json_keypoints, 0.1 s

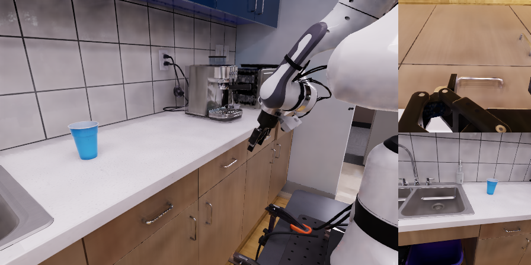R 388 -428 169, 34 -1 -94, 4 100 0, 87. Camera 87 394 508, 55 -78 -31, -82 -58 0
{"arm": {"points": [347.2, -426.8, 281.7, 385.4, -481.5, 168.6, 389.9, -375.0, 168.9]}}

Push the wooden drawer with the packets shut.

{"done": true}
